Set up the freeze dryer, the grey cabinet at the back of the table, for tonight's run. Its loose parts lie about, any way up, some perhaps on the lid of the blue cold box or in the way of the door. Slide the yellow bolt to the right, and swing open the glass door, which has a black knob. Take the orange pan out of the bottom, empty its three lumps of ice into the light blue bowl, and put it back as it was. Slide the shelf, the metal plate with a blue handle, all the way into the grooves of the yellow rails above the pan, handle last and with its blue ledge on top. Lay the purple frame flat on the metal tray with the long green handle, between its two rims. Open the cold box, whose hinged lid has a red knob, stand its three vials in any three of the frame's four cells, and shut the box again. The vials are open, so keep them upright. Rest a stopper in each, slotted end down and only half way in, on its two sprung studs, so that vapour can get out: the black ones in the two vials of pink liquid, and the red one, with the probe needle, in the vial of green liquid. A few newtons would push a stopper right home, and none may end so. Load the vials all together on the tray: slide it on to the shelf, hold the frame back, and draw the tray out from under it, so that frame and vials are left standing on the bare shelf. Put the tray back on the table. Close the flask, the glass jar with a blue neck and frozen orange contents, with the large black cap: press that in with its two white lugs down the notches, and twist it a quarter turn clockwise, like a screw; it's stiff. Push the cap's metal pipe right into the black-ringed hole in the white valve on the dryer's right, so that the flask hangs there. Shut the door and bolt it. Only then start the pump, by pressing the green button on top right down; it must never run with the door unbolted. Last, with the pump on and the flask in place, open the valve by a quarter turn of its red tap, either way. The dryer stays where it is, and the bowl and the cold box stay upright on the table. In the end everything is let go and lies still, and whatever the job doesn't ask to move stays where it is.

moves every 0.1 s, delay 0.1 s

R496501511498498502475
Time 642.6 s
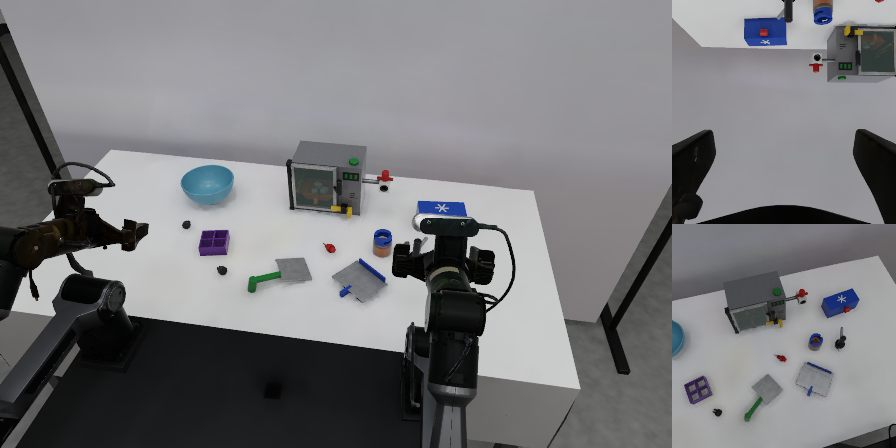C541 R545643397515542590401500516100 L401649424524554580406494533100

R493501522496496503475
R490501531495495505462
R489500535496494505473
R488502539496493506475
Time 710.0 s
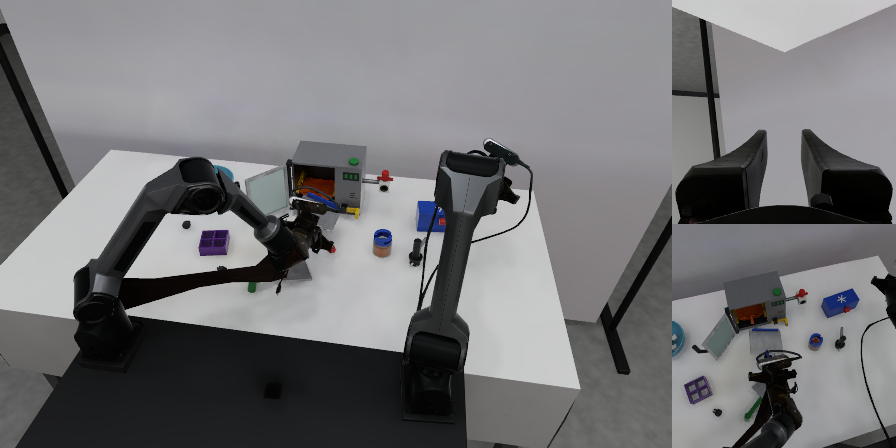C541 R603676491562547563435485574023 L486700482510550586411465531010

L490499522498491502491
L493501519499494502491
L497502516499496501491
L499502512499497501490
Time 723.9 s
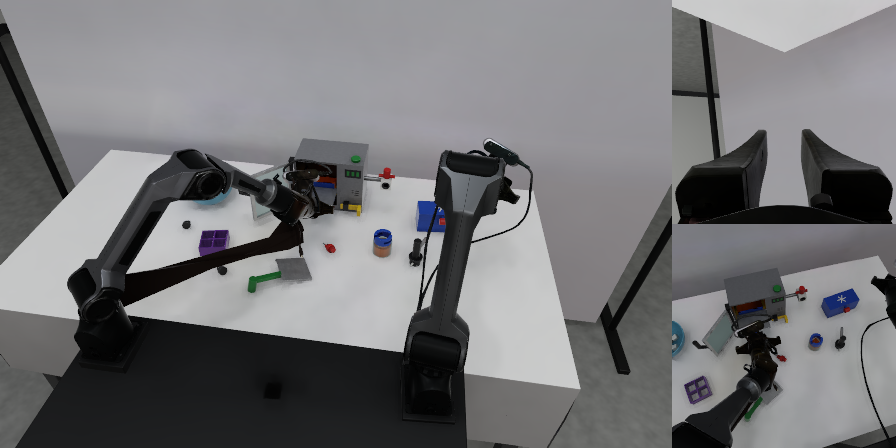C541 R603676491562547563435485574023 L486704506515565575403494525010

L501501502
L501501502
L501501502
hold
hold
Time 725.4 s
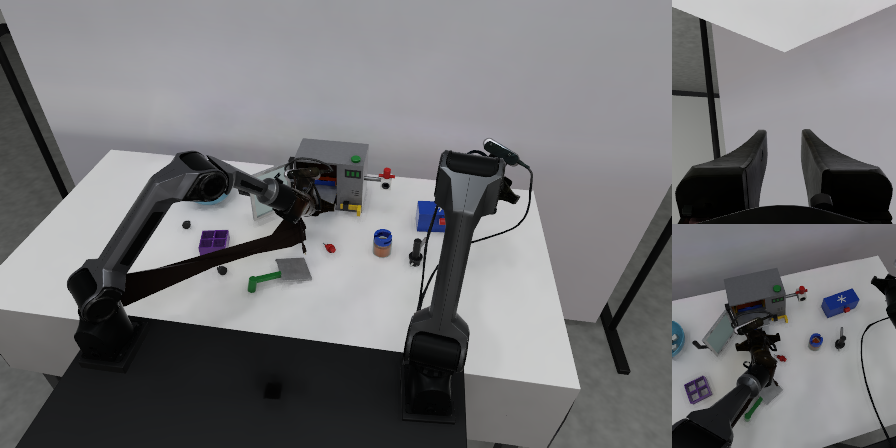C541 R603676491562547563435485574023 L486704509515564575403494524010

hold
hold
L502500507501500500490
L503500514
L504500520
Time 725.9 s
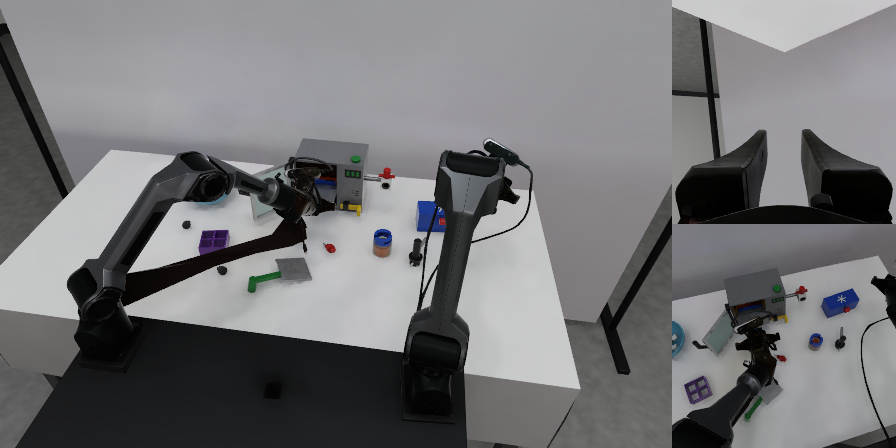C541 R603676491562547563435485574023 L487704511515564576403495524010

L504499521501500500490
L504498521
L504498521501501500490
L503498520
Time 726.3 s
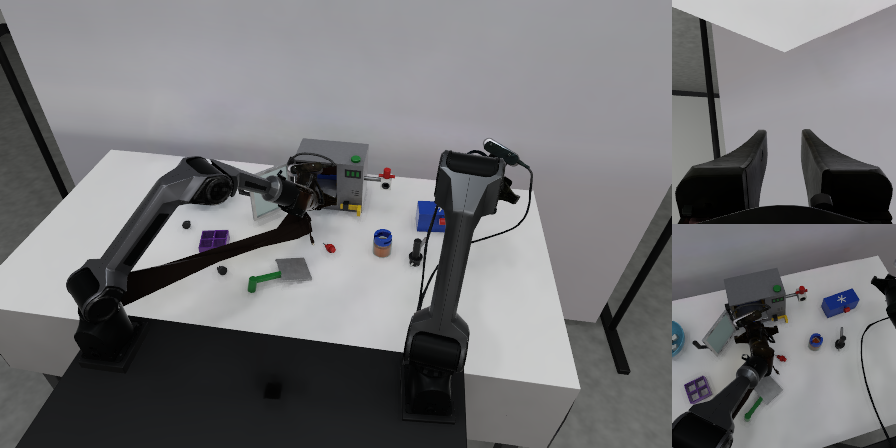C541 R603676491562547563435485574023 L488705518514563576403494523010

L503497517
L503497514
L502497512
L501497511502500499490
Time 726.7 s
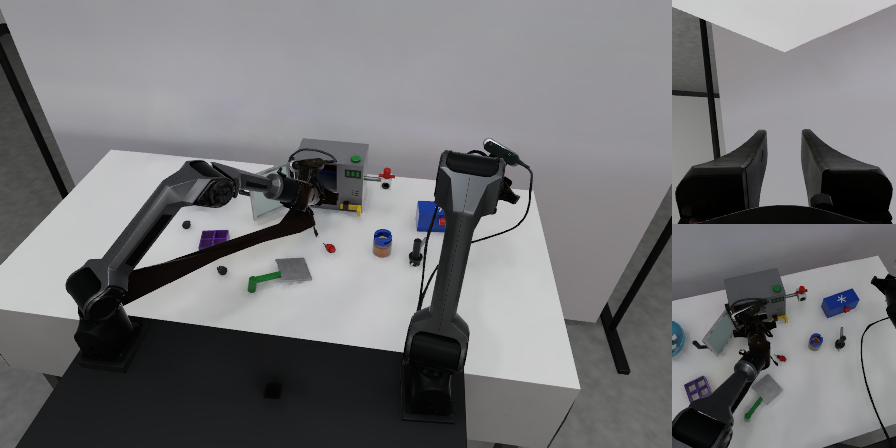C541 R603676491562547563435485574023 L489705523516562577403494524010

L501497507
L501498505
L500498503
L500498502
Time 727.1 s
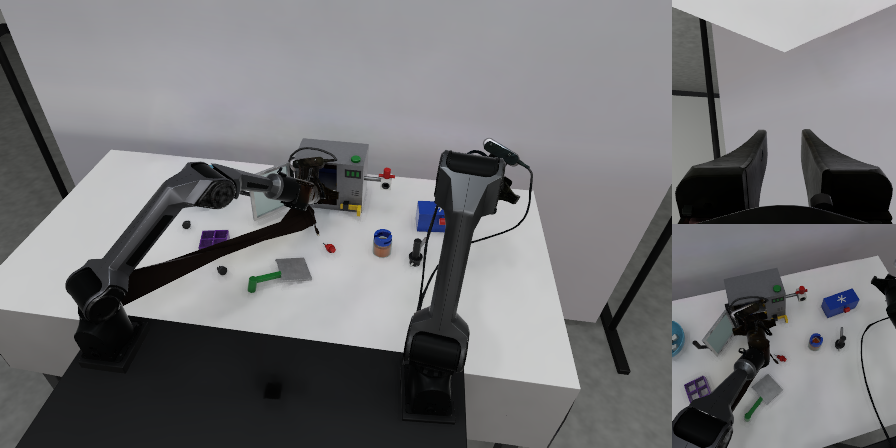C541 R603676491562547563435485574023 L489705524516561577403494524010

L500498502
L500498502
L500498502
L500498502
L500498502
L500498501
L500498501
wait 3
L500499503501500500490
L500499505502500500490
L501498506503500499490
L500498506504500499490
L500498506504499500490
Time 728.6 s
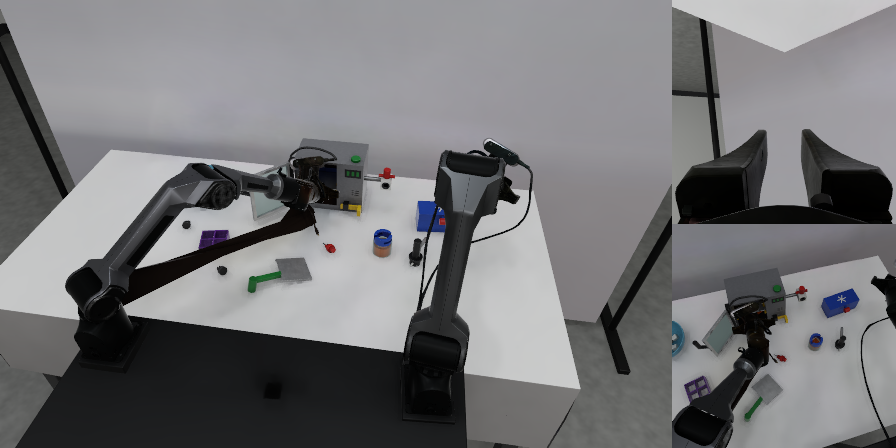C541 R603676491562547563435485574023 L489705526517559579403495524010

L501498506504499500490
L500498504
L501498501
L500498501
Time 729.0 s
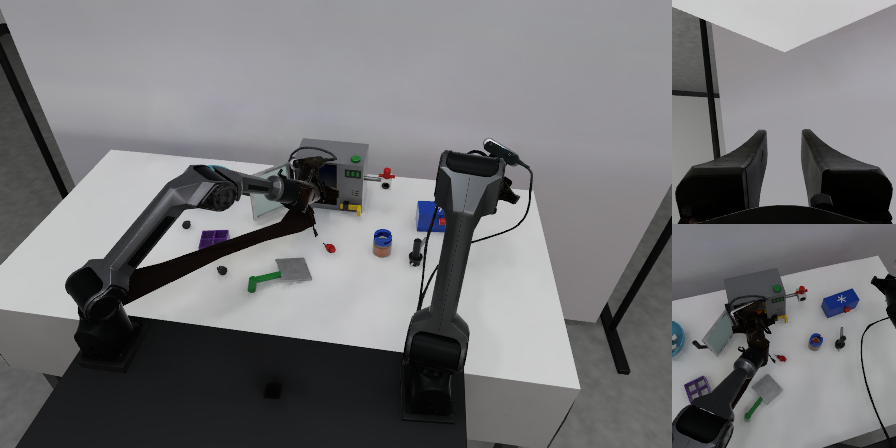C541 R603676491562547563435485574023 L489705527517558580403495524010

L500498501
L500498501
L500498501
L500498501
L500498501
L500498501
L500498501
L500498501
L500498501
L500498501
L500498503
L501498504
L501498504
L500498503
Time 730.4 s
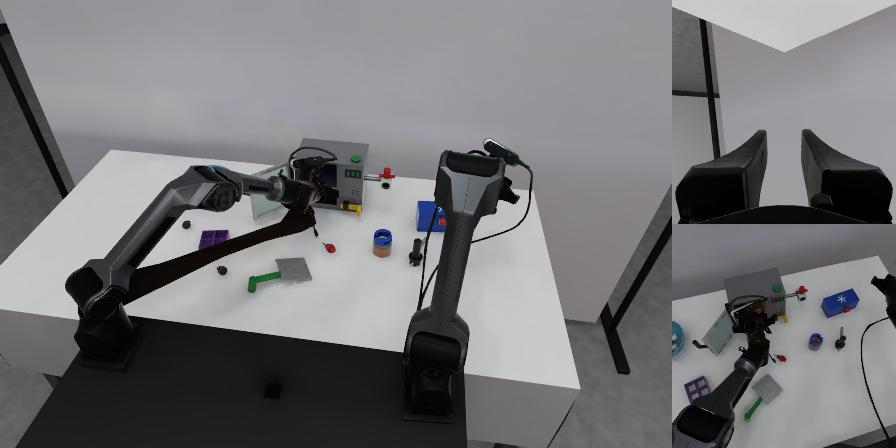C541 R603676491562547563435485574023 L490705527517557580403495524010

L499498503
L499498502
L499498502
L499498502
L499498502
L499498502
L499498502
L499498502
L499498502
L499498502
L499498502
L499498502501500501516
L499498502501500501516
L499498502501500501513
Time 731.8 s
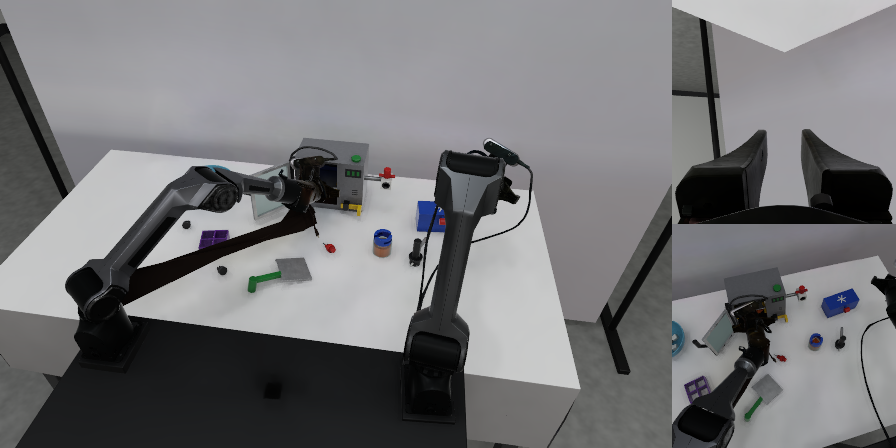C541 R603676491562547563435485574023 L490704529517556581403495523024

L499503498
L500504496
L500504497
L500504497
L500504497
L500504497
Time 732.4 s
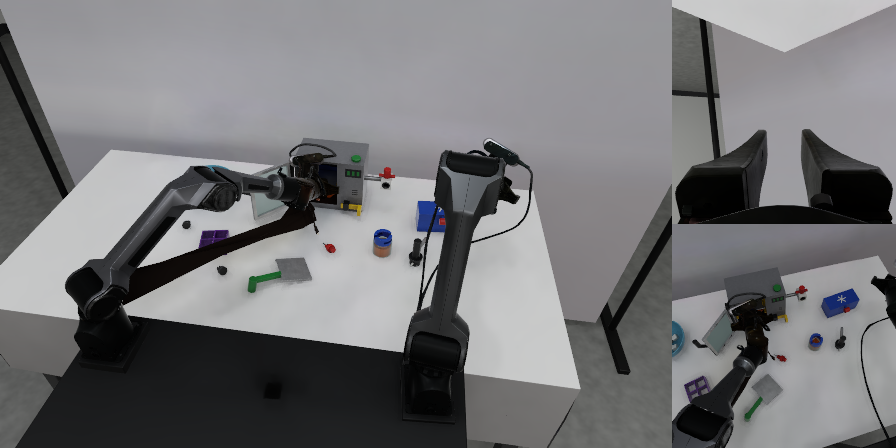C541 R603676491562547563435485574023 L489704529516556581403495523025

L500503498
hold
hold
hold
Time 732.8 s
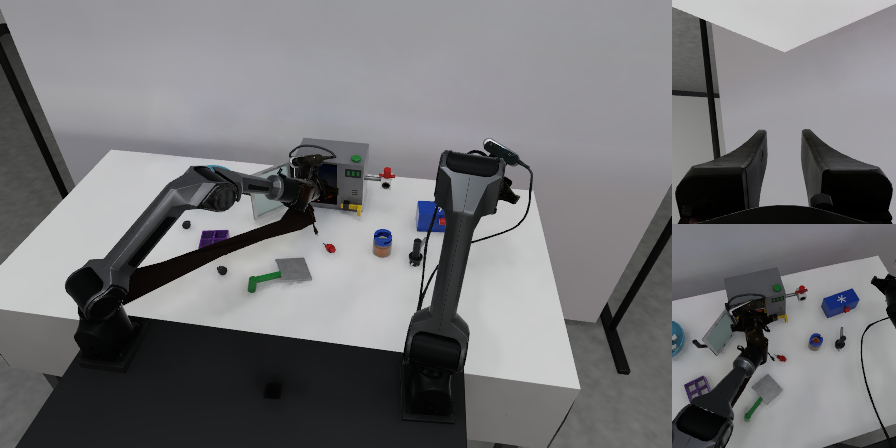C541 R603676491562547563435485574023 L489704529516556581403495523025

R486503498498498500513 L499494489
R473505495497495499513 L497488479
R461507493496493499527 L495481475
R455504493496491499521 L494474478
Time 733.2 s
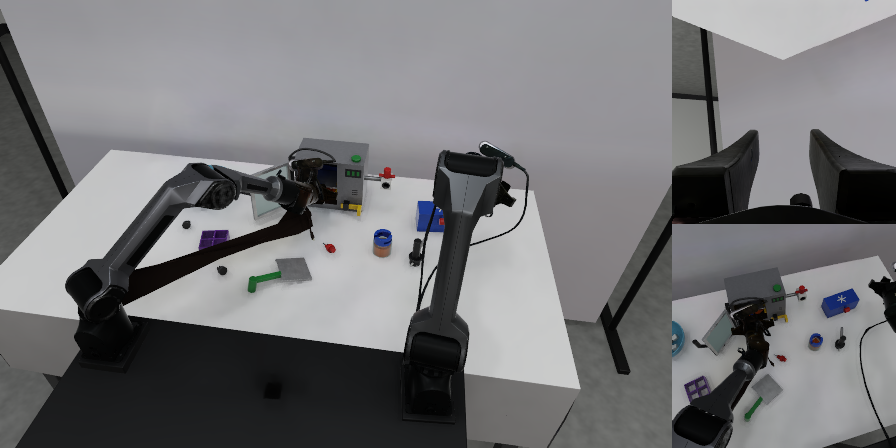C541 R597679489559549564432488572045 L488705523517558579404493525025

R456502493497491498511 L492471482502498498500
R456501493497491498522 L482467486501497499500
R457502493497491497522 L475464488501496499500
R456502493497490497512 L470461490501496499500
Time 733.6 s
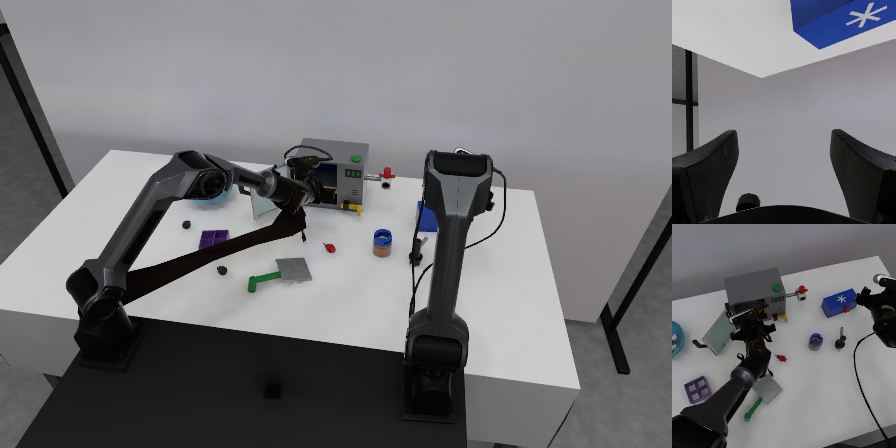C541 R582681487553552567425492565076 L485696516517559579404493526025

R456503492498490497517 L467459492502495498500
R457503492498490497516 L466460493502495499500
R457503492498489497509 L465461494502495498500
R470500495499492498500 L473471498502495499500
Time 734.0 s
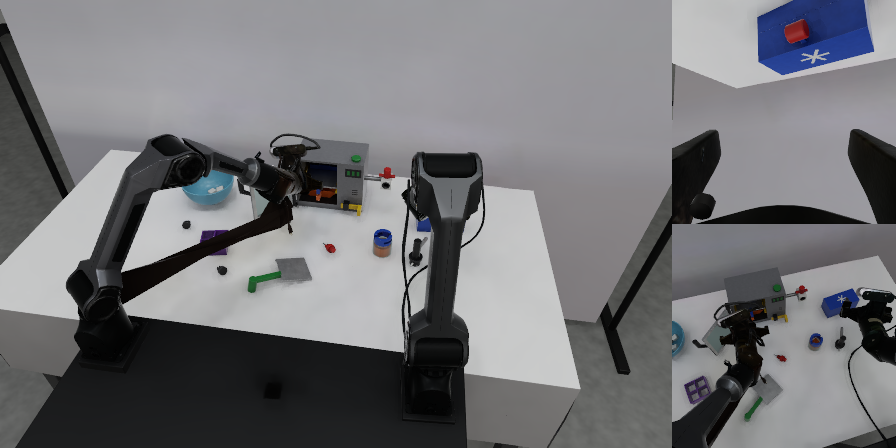C541 R568683484546554571417496556093 L477685512516558580403494524025

R470501499500493498500 L472472497502495498500
R466503502500492498500 L470470495503495498500
R461505502499491497500 L466466493503495498500
R470505501499493498500 L473472497503495498500
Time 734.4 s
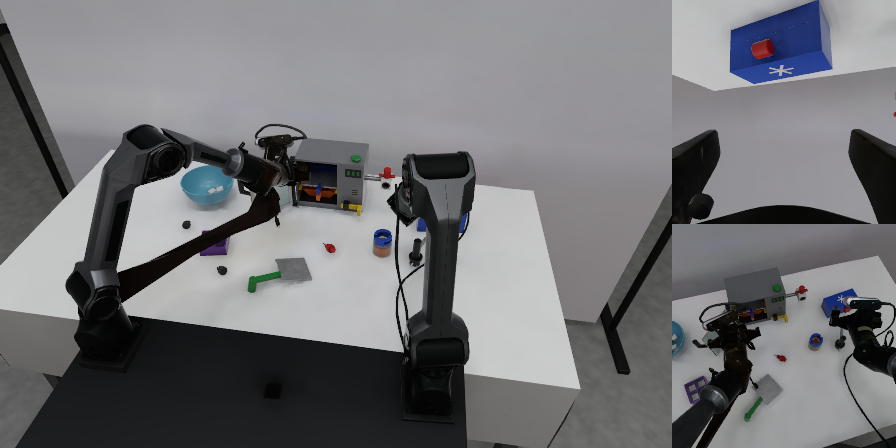C541 R557684484540553575412498548093 L469677509515557581403495522025

R472509505499493498505 L471471500503494497500
R470513510499493497505 L467471501503494497500
R465515515499492497500 L461468500504493497500
R473509513500494498500 L471475501503494497500
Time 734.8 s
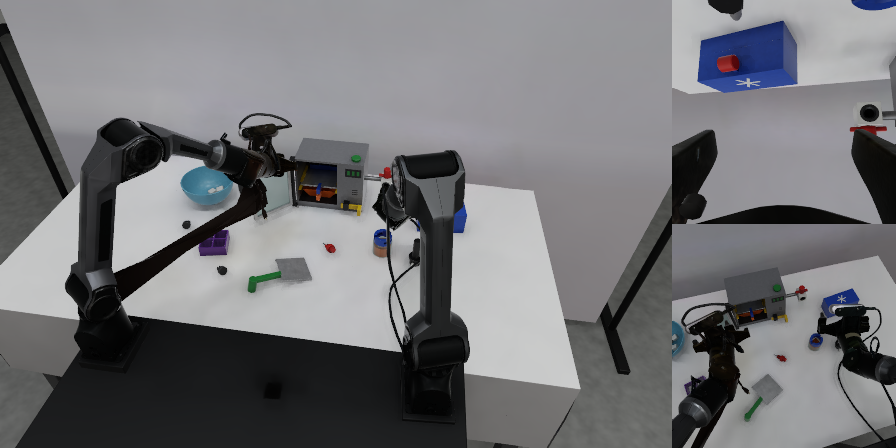C541 R547688486535554576409501541097 L461668508513555583402496518025

R475508517501494498500 L472484511503492498500
R473510522502495498500 L468490522502490498500
R469512526503494498500 L461492529502488498500
R465513527503494498500 L462496536502487498500
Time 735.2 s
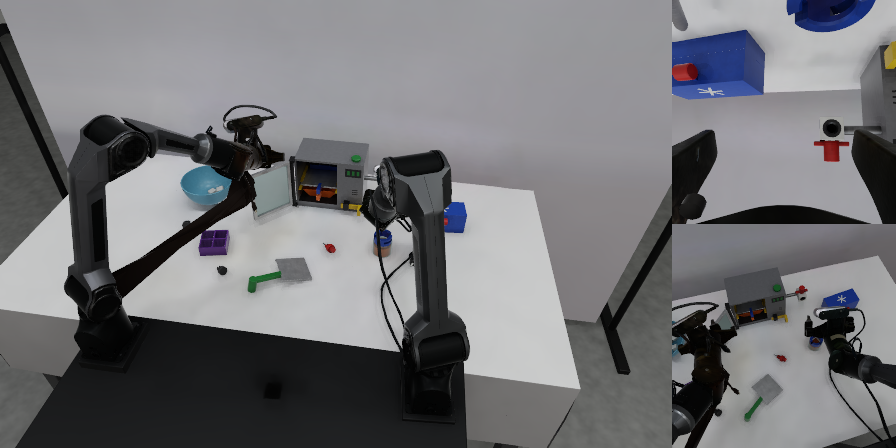C541 R538692492531554579406502535097 L452664512508553584401498511025

R466513527504494498500 L468503538502488498500
R466513528504494499500 L472509539501489499500
R477508520503496499500 L479507528501491499500
R477507520504496499500 L480506529502492499500
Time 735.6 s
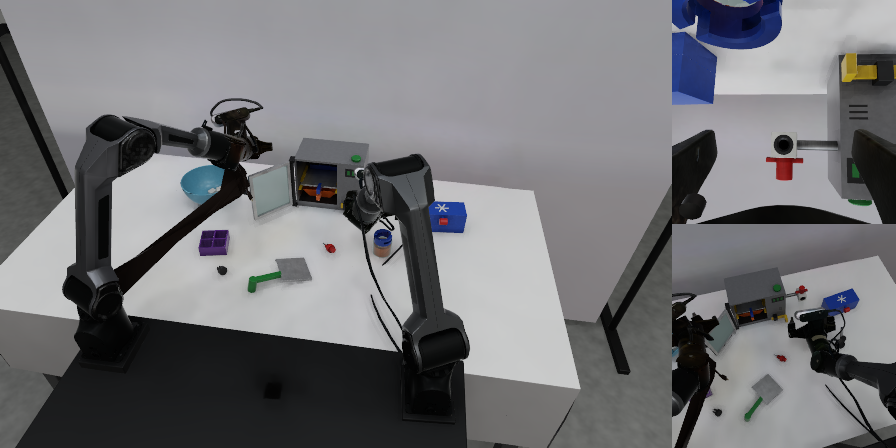C541 R528698499526551582404502529097 L444667523500552585400499501025

R473509522504496499500 L478507533502491499500
R469511526505496499500 L475508538502490499500
R476508519504497500500 L478505529502492499500
R478507516504497500500 L479505526502492499500
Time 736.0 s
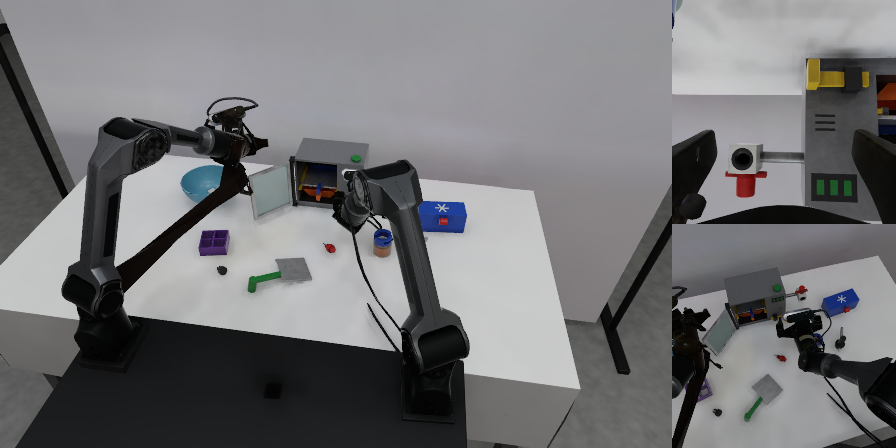C541 R520702506523549584403502525097 L438671532494552585400499494025

R480506515504498500500 L481504524502493498500
R481505517505498500500 L482504525503493498500
R483504515505498500500 L483503521502494498500
R486503511504498500500 L485502518502494499500
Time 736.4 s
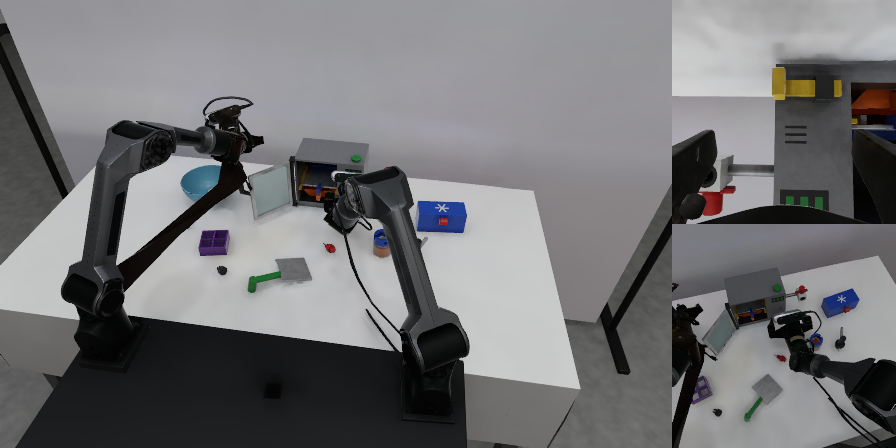C541 R515705511521546586403501523097 L435674538491551586401500489025

R488501509503498500500 L487500515502495499500
R489500508503499500500 L489500513502496499500
R490500508503499500500 L488500511502496499500
R491500508503499500500 L489499511502496499500
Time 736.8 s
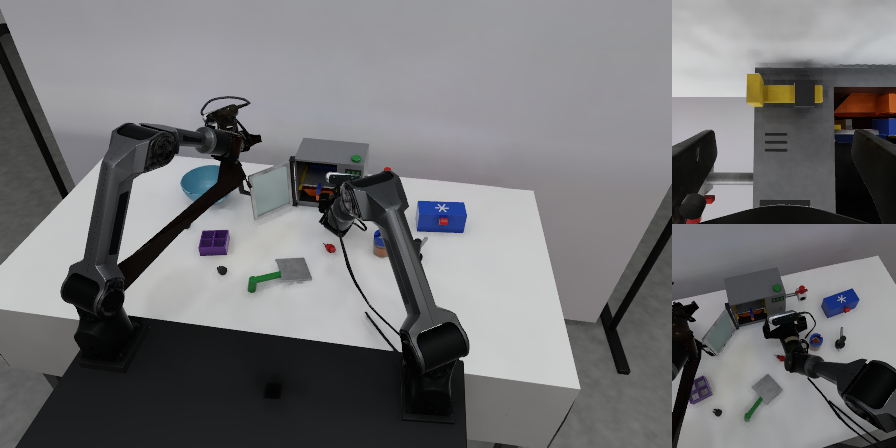C541 R512706513519544588402500522097 L433675542489550586401501487025

R492500507 L489499511502496499500
R491500507 L489498511502496499500
R492499505502499500500 L491498509502496499500
R494499503 L492497507502497499500
